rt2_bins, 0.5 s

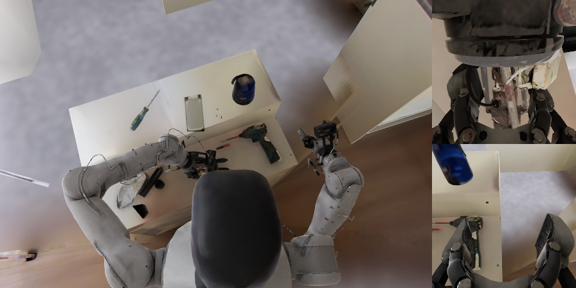R 455 -355 262, 94 23 -26, 25 -97 2, 94. L 347 81 51, -15 -45 -88, -98 14 10, 63. Camera 70 16 1243, 32 -1 -95, -4 -100 -1

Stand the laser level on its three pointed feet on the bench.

0 128 128 128 128 128 128 58 120 116 131 135 179 181 210
